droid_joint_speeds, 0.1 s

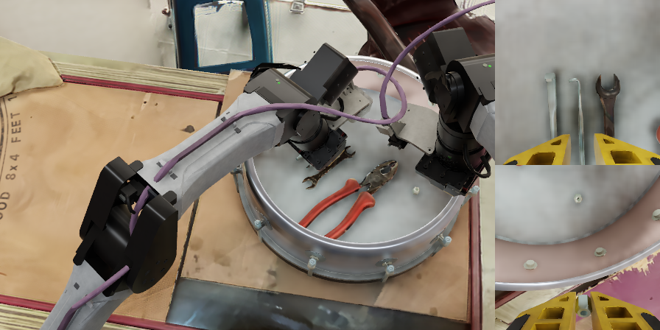R joints 19 113 107 -81 13 -41, 378 -223 163, 12 -19 -97, 84 -50 20, 10. L joints -36 145 134 -54 3 6, 466 -49 64, 31 -29 -91, -68 -73 0, 15. Camera -34 -10 888, 48 8 -87, 12 -99 -3

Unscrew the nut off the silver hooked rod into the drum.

[0.08, 0.48, 0.65, -0.88, -0.24, 0.08, 0.97, 0.02, -0.89, -1.10, 0.45, 0.02, 0.01, 0.84]
